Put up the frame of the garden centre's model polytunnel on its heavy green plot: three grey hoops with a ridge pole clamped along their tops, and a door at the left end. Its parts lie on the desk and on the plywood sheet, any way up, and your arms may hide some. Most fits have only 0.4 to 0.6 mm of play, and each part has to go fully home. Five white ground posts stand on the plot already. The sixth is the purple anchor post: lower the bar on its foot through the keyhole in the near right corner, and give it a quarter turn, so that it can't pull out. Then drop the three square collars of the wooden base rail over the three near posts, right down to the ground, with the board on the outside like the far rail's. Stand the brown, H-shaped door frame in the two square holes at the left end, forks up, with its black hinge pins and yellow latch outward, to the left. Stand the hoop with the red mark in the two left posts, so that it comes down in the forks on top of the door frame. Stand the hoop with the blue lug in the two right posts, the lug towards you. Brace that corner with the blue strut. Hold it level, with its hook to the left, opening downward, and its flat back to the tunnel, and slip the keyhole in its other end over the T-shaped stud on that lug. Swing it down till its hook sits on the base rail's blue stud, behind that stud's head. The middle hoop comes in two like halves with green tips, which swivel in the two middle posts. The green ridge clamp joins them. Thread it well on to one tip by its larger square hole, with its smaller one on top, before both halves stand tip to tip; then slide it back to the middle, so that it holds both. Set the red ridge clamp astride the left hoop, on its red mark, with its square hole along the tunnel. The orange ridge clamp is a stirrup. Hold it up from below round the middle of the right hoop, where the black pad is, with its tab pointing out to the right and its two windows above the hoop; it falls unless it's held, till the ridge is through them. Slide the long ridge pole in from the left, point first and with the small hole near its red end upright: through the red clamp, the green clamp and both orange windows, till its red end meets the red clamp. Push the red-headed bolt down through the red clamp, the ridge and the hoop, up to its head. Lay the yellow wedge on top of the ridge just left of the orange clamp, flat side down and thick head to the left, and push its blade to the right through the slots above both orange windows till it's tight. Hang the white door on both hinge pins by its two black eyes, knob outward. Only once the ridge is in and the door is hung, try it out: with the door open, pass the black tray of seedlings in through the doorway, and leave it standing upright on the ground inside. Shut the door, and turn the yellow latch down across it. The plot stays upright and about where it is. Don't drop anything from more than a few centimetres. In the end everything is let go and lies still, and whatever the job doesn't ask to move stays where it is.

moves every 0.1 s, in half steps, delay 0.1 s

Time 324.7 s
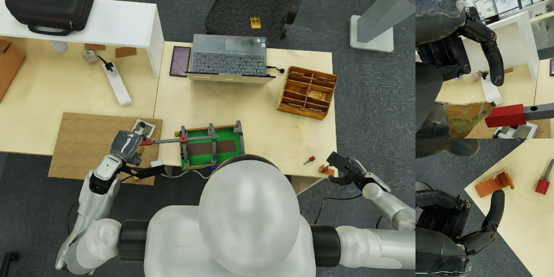C572 R622809317445584503528515595041e651733245 L442781338512593535482536409022e402762242

R542590487516492455500 L458528481514510508500
R513556494510496476500 L475520488507506505500
R503518497 L490510494
hold
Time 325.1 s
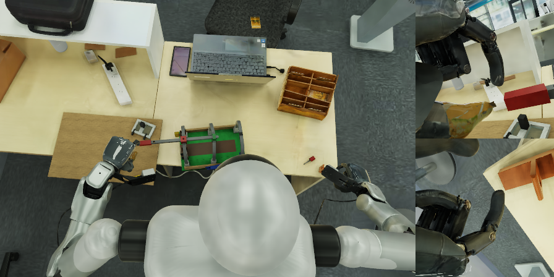C572 R630822315467594509526500597041e648740244 L436785335511590541476543413022e398758237

hold
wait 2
R502506512497502501500
R503512520
R499510523499502504500
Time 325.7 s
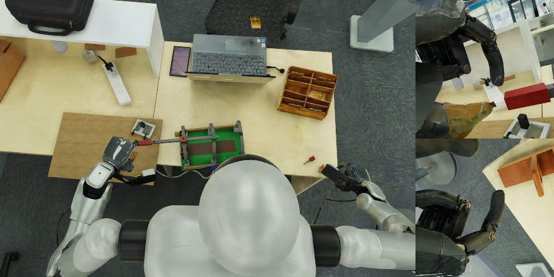C572 R631823316467594508526501596041e647741245 L436785335511591541476542413022e398758237

R499508519
R497506512
R497508507497502501500
R497510507
